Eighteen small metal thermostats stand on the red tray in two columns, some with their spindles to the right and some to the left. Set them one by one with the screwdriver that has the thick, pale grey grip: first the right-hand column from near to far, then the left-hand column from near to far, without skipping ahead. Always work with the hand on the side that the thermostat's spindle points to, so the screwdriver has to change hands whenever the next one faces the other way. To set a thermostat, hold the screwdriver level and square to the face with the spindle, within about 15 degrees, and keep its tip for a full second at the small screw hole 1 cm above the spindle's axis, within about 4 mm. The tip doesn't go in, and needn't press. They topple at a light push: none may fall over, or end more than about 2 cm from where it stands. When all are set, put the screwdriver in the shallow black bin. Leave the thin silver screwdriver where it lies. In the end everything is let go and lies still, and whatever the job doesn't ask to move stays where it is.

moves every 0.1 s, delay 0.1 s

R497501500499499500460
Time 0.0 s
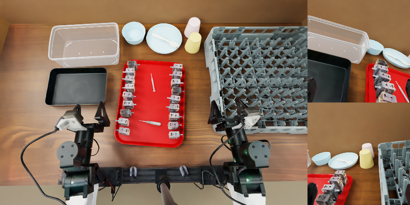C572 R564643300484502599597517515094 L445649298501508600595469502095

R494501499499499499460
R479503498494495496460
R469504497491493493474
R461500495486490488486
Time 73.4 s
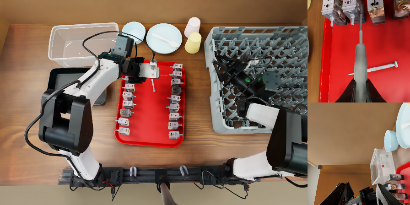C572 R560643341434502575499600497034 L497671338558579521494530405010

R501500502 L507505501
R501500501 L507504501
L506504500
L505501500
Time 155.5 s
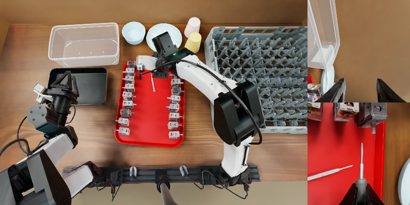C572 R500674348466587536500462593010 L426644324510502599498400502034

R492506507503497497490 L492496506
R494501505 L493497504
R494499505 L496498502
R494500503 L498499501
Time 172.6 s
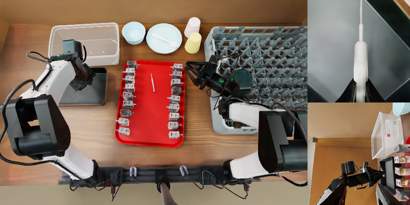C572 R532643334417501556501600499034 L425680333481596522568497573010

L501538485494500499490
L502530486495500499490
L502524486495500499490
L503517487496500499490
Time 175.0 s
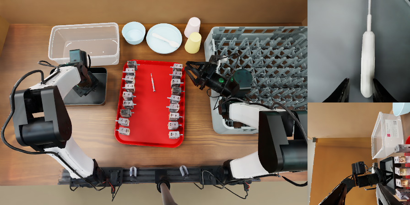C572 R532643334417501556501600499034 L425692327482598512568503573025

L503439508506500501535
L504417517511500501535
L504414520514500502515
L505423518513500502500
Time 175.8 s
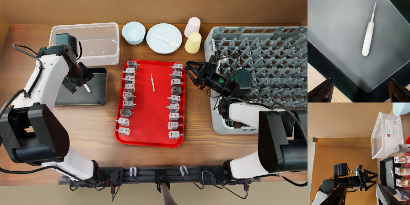C572 R532644334417501556501600499034 L426668324483598510568505573059

L505476512509500501500
L505476511508500501500
L505476511509500501500
L505476512509500501500
L504480510507500501500
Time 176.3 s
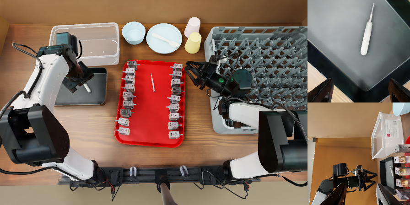C572 R532644334417501556501600499034 L427665325482598513568502573059

L502488506504500501500
L500497502
hold
hold
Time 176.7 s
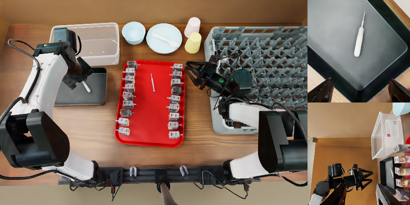C572 R532644334417501556501600499034 L427662327482597517568500573059

hold
hold
hold
hold
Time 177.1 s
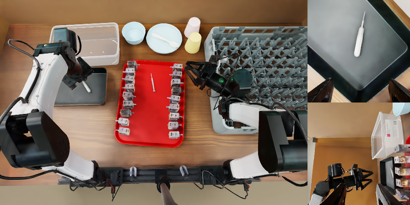C572 R532644334417501556501600499034 L427662327482597517568500573059

hold
hold
hold
hold
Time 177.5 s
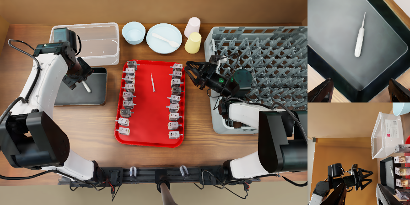C572 R532644334417501556501600499034 L427662327481597517568500573059

hold
hold
hold
hold
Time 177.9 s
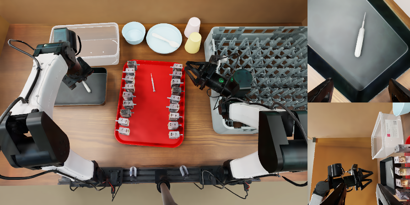C572 R532644334417501556501600499034 L427662327481597517568500573059

done
